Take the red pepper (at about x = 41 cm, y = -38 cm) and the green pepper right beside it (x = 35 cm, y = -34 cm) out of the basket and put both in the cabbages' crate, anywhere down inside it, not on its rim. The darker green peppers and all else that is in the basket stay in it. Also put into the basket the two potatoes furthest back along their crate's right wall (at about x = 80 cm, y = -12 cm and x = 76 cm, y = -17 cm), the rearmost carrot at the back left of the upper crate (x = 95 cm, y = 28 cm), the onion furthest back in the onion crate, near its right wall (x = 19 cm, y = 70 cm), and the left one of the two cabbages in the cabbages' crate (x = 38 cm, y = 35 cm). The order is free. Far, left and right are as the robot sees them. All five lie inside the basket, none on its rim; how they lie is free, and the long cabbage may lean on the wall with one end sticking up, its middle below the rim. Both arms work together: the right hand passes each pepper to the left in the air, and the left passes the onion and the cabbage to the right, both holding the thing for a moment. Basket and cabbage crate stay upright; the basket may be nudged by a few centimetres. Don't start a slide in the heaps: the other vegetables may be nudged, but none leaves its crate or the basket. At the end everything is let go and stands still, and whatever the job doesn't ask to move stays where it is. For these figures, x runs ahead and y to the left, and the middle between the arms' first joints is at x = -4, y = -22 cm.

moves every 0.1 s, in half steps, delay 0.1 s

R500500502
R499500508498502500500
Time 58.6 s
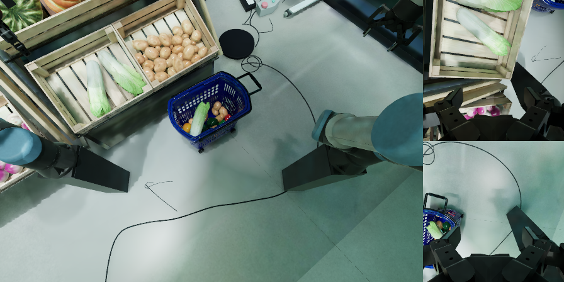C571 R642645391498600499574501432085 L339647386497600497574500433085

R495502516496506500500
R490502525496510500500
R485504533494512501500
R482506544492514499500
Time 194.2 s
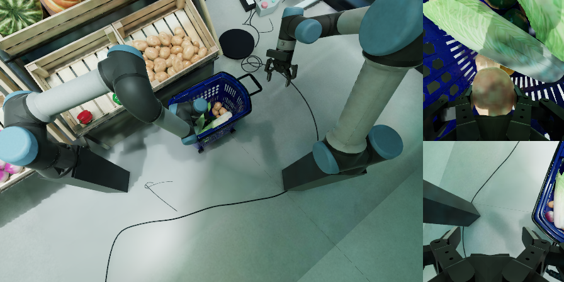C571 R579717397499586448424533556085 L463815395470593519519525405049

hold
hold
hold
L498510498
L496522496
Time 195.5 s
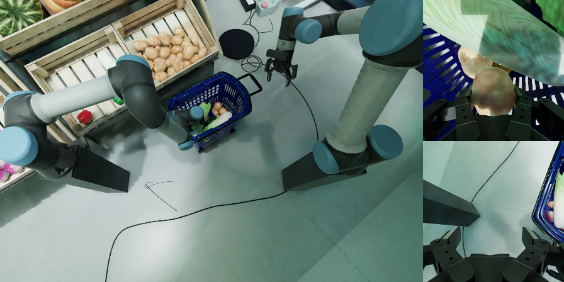C571 R579717397499586448424533556085 L459826394469593519519525405049

L496522500
L496518500
L496516500
L496514500500500500518
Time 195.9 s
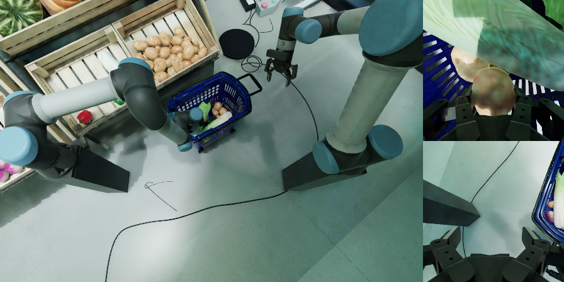C571 R579717397499586448424533556085 L458830394469593519519525405049

L500504500500500500518
L502498502500500498518
L502496502500500498512
L510464503
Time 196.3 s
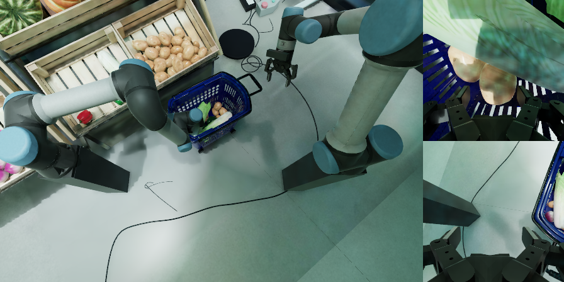C571 R579717397499586448424533556085 L458831394470593519519525405067

L519434506
L527404508500500500467
L529398507500500500467
L521382506500500500469
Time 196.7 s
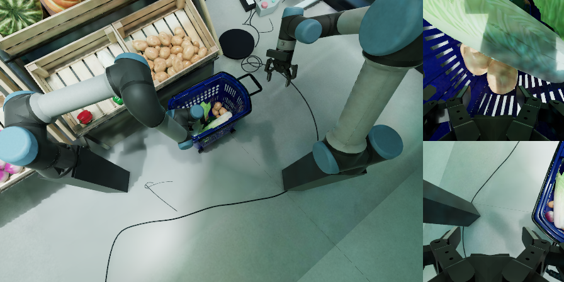C571 R579717397499586448424533556085 L461817395469593519519525405049

L512372505500500500485
L506364503500502498500
L506364503
L509364513499506492500
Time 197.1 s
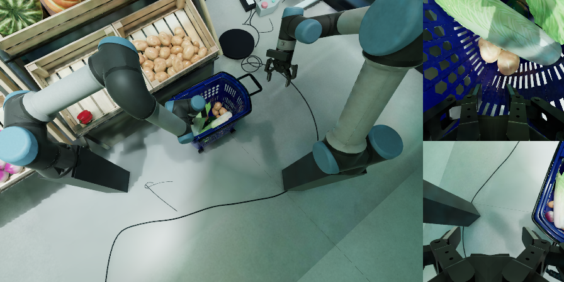C571 R579717397499586448424533556085 L463795395470593519518525405034

L512366523499510488500
L517370537498516482500
L522372544498520478500
L527376552498524474500
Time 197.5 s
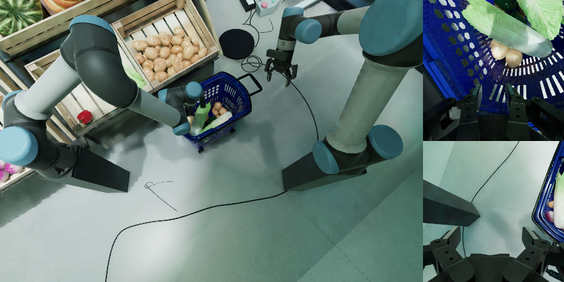C571 R579717397499586448424533556085 L466772400480596520512523403034

L527376556496526472500
L527378558496526472500
L527378558496526472500
L527378558498526472500
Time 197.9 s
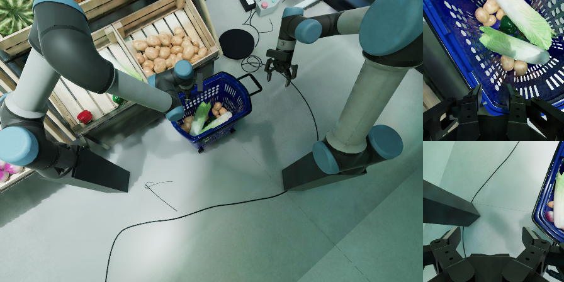C571 R579717397499586448424533556085 L471750410500598519499519402034

L527378558498526472500
L527378556496524472500
L527376558496526472500
L529374558497526470500
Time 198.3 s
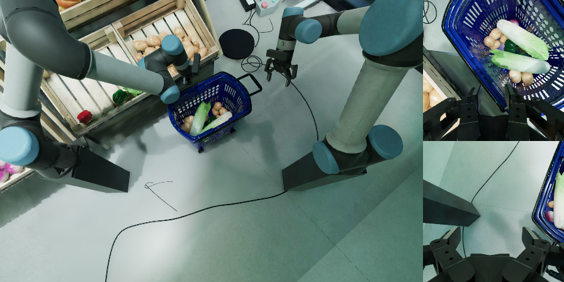C571 R579717397499586448424533556085 L476729419519597514486517402034

L527374558497526470500
L527386552498522474500
L522398548498520478500
L513436529499512486500
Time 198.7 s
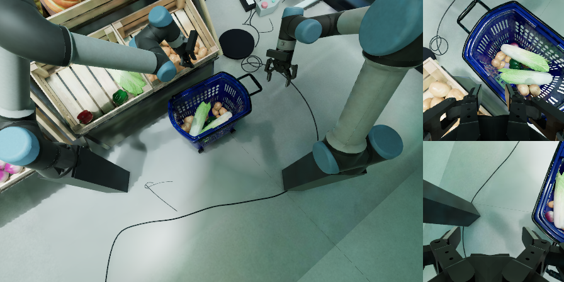C571 R579717397499586448424533556085 L481710428536593508474518405034

L505468516499504492500
L500490504
L498492504
L498492504
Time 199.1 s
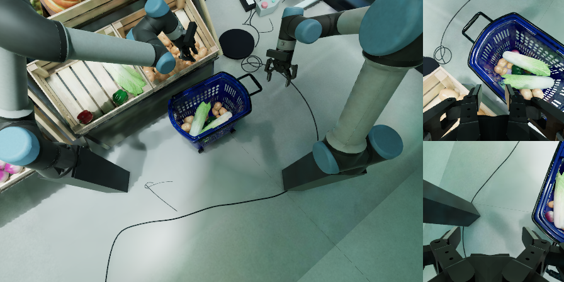C571 R579717397499586448424533556085 L482707430539592507473519406034

L498492504
L500494502
hold
hold
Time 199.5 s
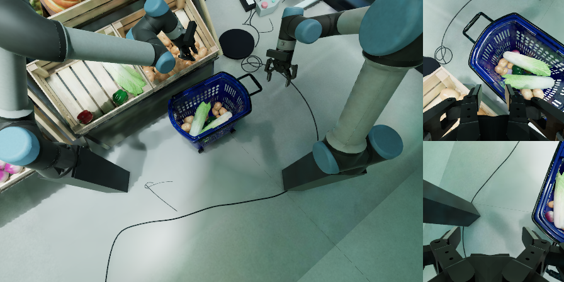C571 R579717397499586448424533556085 L482706430540592507473519406034

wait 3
L489480535504494502500
L453424627516476503500
L391340745532450503500
L407368695526458502500
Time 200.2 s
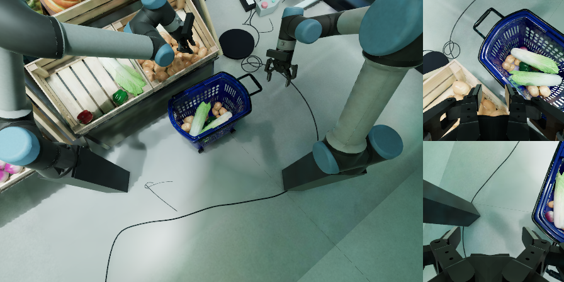C571 R579717397499586448424533556085 L474694450537591521486527405034

L348320730532446503500
L400388635518466502500
L293286725534440503500
L370374622520464502500
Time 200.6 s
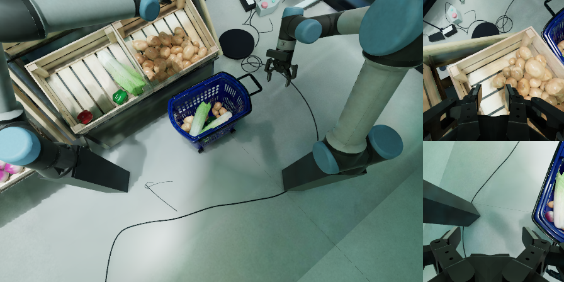C571 R579717397499586448424533556085 L451668483526586544511542410034

L255272684535440505500
L353374591518466504500
L254290626529444506500
L267310585526450504500
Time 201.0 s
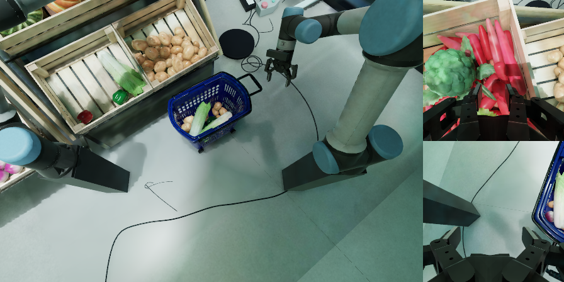C571 R579717397499586448424533556085 L416636508508578563534557425034

L299336570522458502500
L390412526512478503500
L464470507504492502500
L472478504502494502500
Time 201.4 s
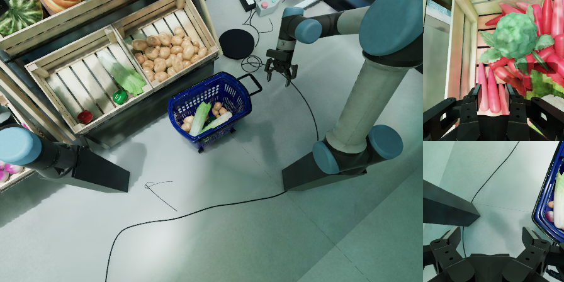C571 R579717397499586448424533556085 L386611518492569571547566441034

hold
hold
hold
hold
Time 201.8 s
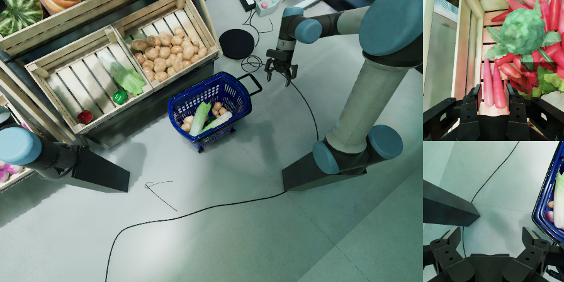C571 R579717397499586448424533556085 L386612518492570571547565441034

L495518539502502500500
L478564618506508501500
L456614685510514503500
L449618667510514505500
L468574587504508504500
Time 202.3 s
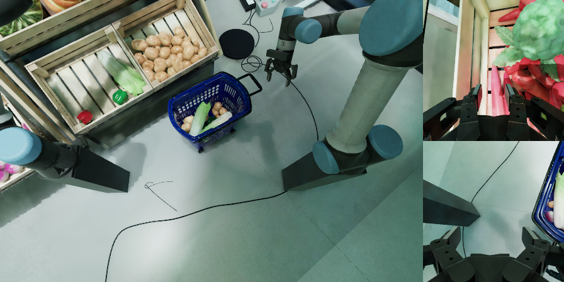C571 R579717397499586448424533556085 L380626543496566575543569442034

L490528523
L502510502
L502508502
L502508502
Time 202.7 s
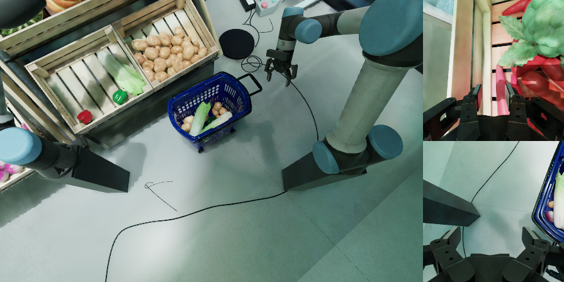C571 R579717397499586448424533556085 L379628546496565576542570442034

L502506502
L502506500
L502504500
hold
